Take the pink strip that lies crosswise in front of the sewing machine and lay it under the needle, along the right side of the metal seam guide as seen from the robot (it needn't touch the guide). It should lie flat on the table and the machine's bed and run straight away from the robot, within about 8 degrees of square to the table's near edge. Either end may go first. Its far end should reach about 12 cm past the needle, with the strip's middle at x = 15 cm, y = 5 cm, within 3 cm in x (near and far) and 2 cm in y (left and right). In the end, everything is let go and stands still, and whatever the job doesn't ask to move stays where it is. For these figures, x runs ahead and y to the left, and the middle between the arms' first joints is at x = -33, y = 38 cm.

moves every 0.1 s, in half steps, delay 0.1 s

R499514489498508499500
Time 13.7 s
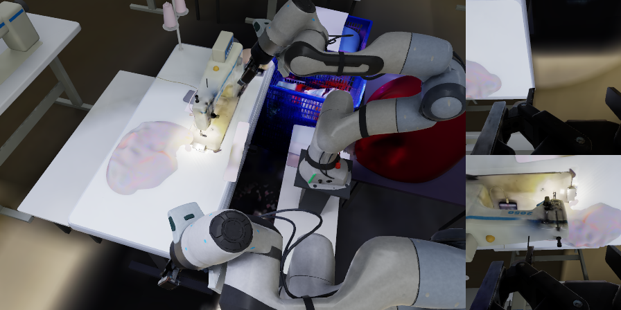C555 R511698478454587514470499405087e651656421 L464700315456589514471501404088e611655289

R496528480495514496500
R492552464491528495500
R488568452489536495500
R488562457489534495500
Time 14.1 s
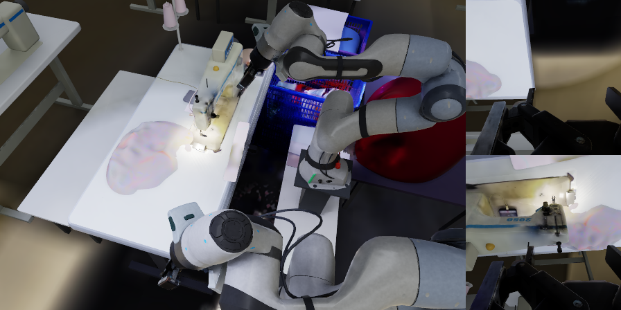C555 R511704474458589515461497408087e650656420 L464700315456589514471501404088e611655289

R486566458489536495500
R485568455487538496500
R485558462488534498500
R483564459489536496500
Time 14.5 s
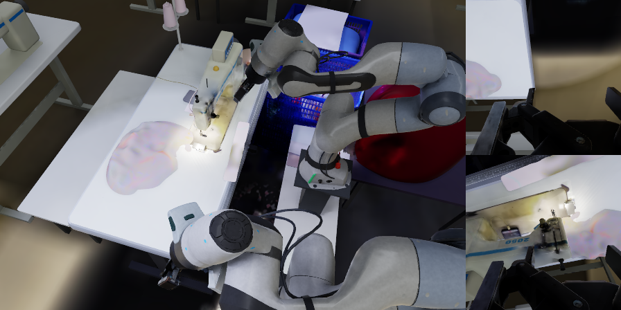C555 R510714467464592518445495417087e647654416 L464700315456589514471501404088e611655289

R484568457487538496500
R484560464489534496500
R485566462489536496495
R483570459487538496495
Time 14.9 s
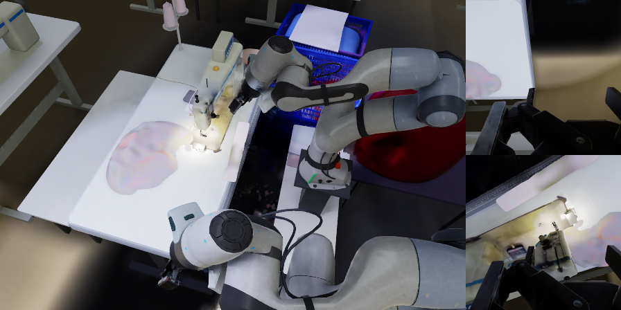C555 R509723461470594519431493428087e642651414 L464700315456589514471501404088e611655289

R484562464488534498500
R485568462489534496500
R483574459487538496500
R486564464489534496500
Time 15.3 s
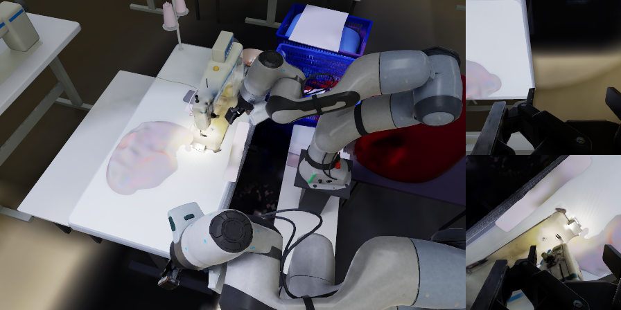C555 R508733455476595518420491441083e636647413 L464700315456589514471501404088e611655289

R485570462487536496500
R485576462485538495500
R485566466487534496500
R486572464487536496500
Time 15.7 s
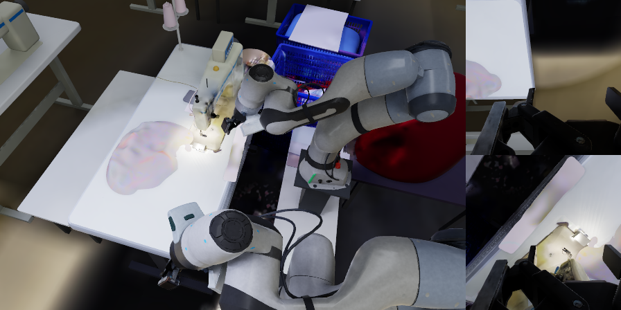C555 R507744450483597517410491456083e628642413 L464700315456589514471501404088e611655289

R485578462485538495500
R485566466487534496500
R484574466487536496500
R482578463485538495500
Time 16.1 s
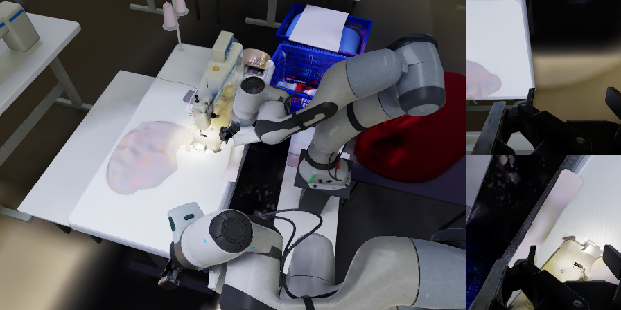C555 R506754445488598514404492473083e618637414 L464700315456589514471501404088e611655289

R483568467487534496500
R481574467485536495500
R480580464483538495500
R480570469485534495500
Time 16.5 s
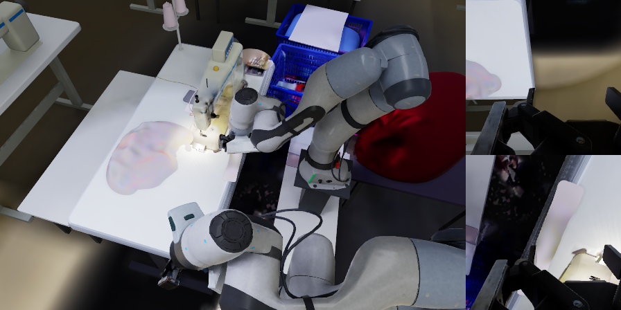C555 R506765442493599511401494490083e606633417 L464700315456589514471501404088e611655289

R480570471485534495495
R481564473485532495495
R482558478487528496495
R483550480489524496500
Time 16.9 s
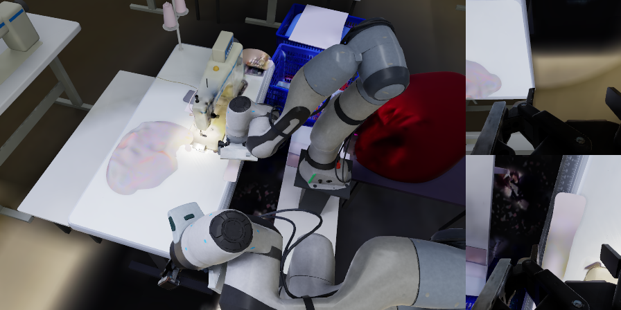C555 R505775439497600506400497506077e593631422 L464700315456589514471501404088e611655289

R484536484492518498500
R485530489494516498500
R486524491496512499500
R487522494496512499500
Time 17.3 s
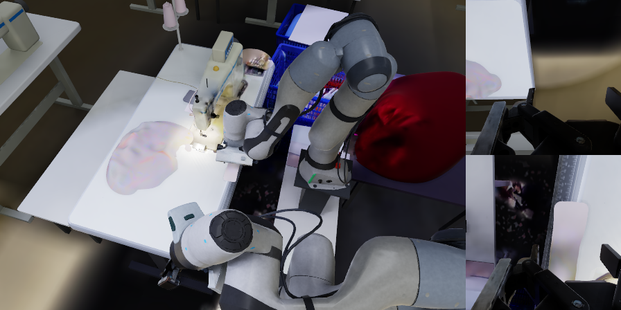C555 R505781438499600502401499514077e584631427 L464700315456589514471501404088e611655289

R489522495496510499500
R489520495496510501500
R489522495496510501500
R489518495497508501500
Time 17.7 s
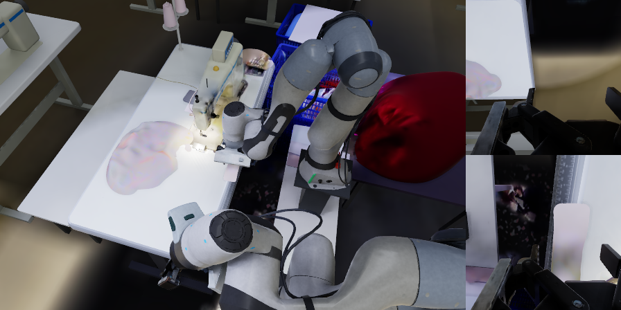C555 R505783438500600501402500519077e580631430 L464700315456589514471501404088e611655289

R489512495498506499500
R490506493
R487502494
R489500495
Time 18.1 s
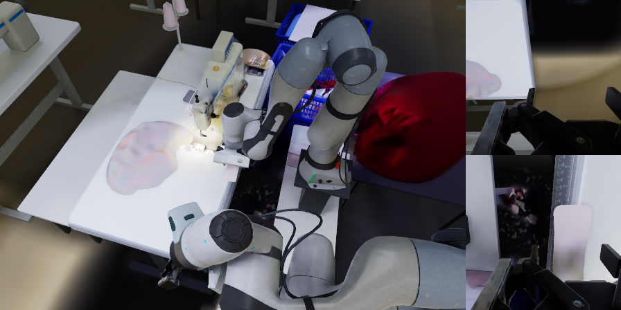C555 R505785437501600499402501520077e578631432 L464700315456589514471501404088e611655289

R490500497
R492500498
R494500498
hold
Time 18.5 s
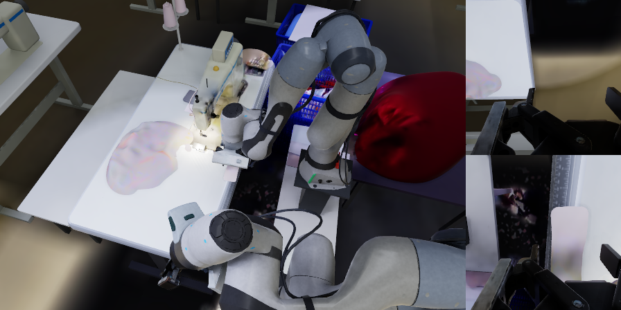C555 R504785437500600500402500521077e577631432 L464700315456589514471501404088e611655289

hold
hold
hold
hold
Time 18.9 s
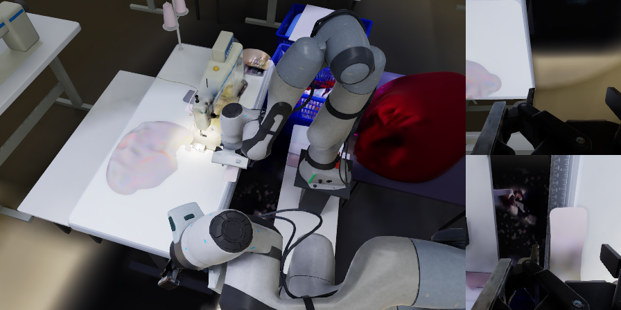C555 R503785437500600500402500521077e576631433 L464700315456589514471501404088e611655289

hold
R498514499
R495528496
R494542494
R493550489
R492548487494502498500
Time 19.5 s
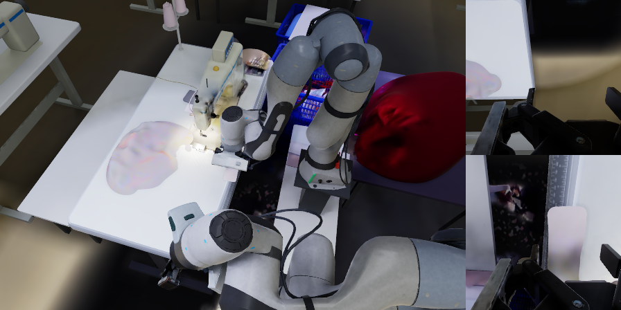C555 R503789437499600503402499520077e572632438 L464700315456589514471501404088e611655289

R491544489494502498500
R492536493
R495530496
R497522497
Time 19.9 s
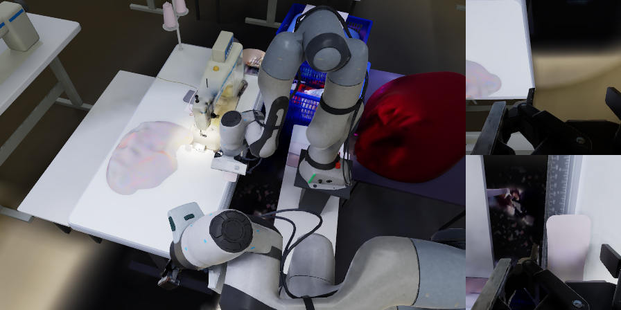C555 R502795436500600500402500521077e564635447 L464700315456589514471501404088e611655289

R499514497
R498508499
R498504499
R499502502502498501490
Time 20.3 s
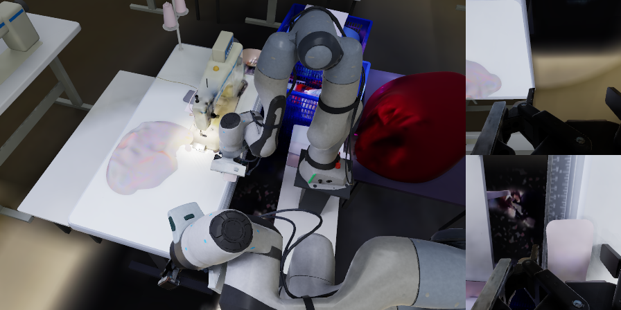C555 R502797435500600499402500521077e561636449 L464700315456589514471501404088e611655289

R499500502500498500490
R499500502500500500485
R501500503500500500494
R501500503500500500488
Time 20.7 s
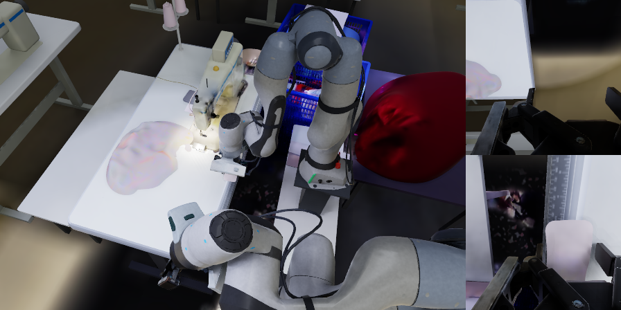C555 R501797435500600500402500521062e561637449 L464700315456589514471501404088e611655289

R500500500500500500493
R500500500500500500488
R502500501500500500494
R502500501500500500484
